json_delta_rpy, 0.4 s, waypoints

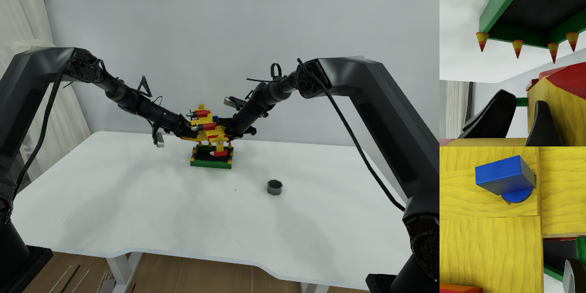R 524 -5 115, 31 51 -80, 35 -85 -40, 10. L 526 116 130, 32 -74 -59, 92 40 0, 44. Camera -175 -57 511, 85 9 -52, 11 -99 0

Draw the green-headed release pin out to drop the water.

{"right": {"grip": 0.08}, "left": {"position": {"x": -0.1, "y": 0.0, "z": 0.1}, "rotation": {"roll": -0.1, "pitch": 0.0, "yaw": -0.1}, "grip": 0.00}}
